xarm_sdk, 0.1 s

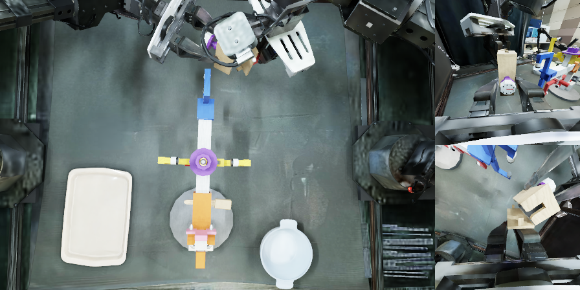R 197 -108 187, -12 16 -98, 90 44 -3, 7. L 218 -31 175, -46 -89 1, -89 46 3, 37. Camera -3 -2 699, 7 -5 -100, 0 -100 5
right.set_servo_cartesian([197.4, -108.3, 187.2, -178.0, -11.4, 115.9])
right.set_gripper_position(87)
left.set_servo_cartesian([218.0, -30.7, 174.9, 70.7, -87.9, -7.9])
left.set_gripper_position(461)

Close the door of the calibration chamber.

right.set_servo_cartesian([191.4, -101.9, 187.3, -178.7, -10.6, 105.4])
right.set_gripper_position(0)
left.set_gripper_position(0)
